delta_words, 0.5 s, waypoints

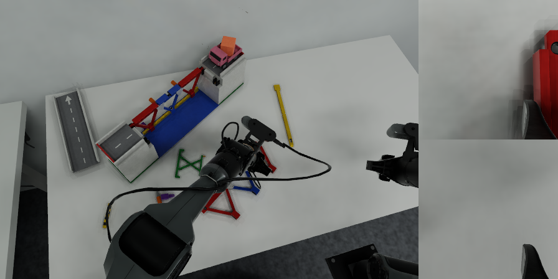R 407 615 220, 7 91 41, 99 0 -16, 30. L 115 728 295, 30 88 36, 78 0 -63, 31. Camera 740, 0 90 43, 100 0 0

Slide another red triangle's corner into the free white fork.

R open 1 L left 3 up 22 away 1 tipaway 0 open 1
